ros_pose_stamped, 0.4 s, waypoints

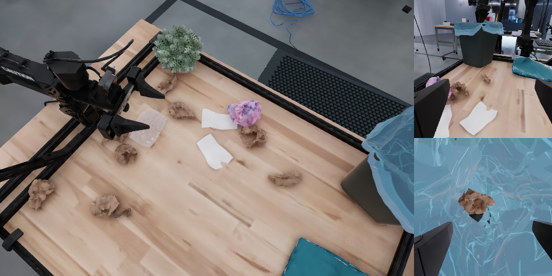R 274 -324 232, 17 8 -98, 44 -90 0, 79. L 65 225 183, 29 -96 -2, -95 -29 5, 80. Camera -110 -60 710, 33 25 -91, 57 -82 -1
right_pose: {position: {x: 0.2743, y: -0.3236, z: 0.2319}, orientation: {x: -0.969, y: -0.227, z: -0.090, w: 0.020}}
right_gripper: {position: 0.0788}
left_pose: {position: {x: 0.0647, y: 0.2249, z: 0.1826}, orientation: {x: 0.586, y: -0.410, z: 0.550, w: 0.430}}
left_gripper: {position: 0.0798}

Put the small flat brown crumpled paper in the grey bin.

right_pose: {position: {x: 0.2585, y: -0.2702, z: 0.2721}, orientation: {x: -0.906, y: -0.394, z: -0.150, w: 0.041}}
right_gripper: {position: 0.0798}
left_pose: {position: {x: 0.0647, y: 0.2249, z: 0.1826}, orientation: {x: 0.586, y: -0.411, z: 0.550, w: 0.430}}
